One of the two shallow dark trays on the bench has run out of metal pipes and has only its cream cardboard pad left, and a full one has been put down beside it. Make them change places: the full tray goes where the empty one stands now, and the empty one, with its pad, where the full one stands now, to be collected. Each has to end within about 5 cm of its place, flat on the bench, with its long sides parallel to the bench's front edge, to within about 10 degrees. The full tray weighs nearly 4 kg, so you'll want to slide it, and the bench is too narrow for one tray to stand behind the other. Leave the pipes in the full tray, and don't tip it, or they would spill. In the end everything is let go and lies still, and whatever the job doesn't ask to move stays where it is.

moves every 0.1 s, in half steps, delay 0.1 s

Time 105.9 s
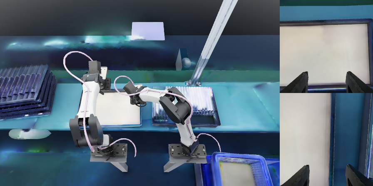C559 R495742383500592539600498506039 L446699386501588548600500498041

R504504498
R504502498
hold
hold
hold
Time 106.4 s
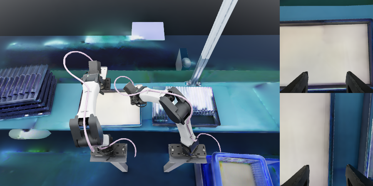C559 R495742383500592539600497506039 L446699386501588548600500498041

hold
hold
hold
hold
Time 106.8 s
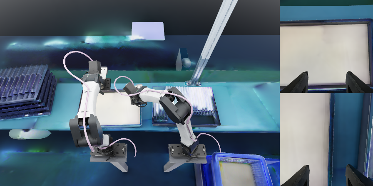C559 R495742383501592539600497506039 L446699386501588548600500498041

hold
hold
hold
hold
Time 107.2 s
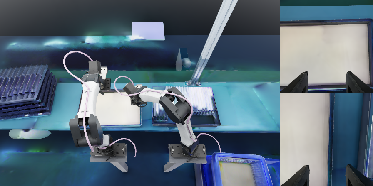C559 R495742383501592539600497506039 L446699386501588548600500498041

done
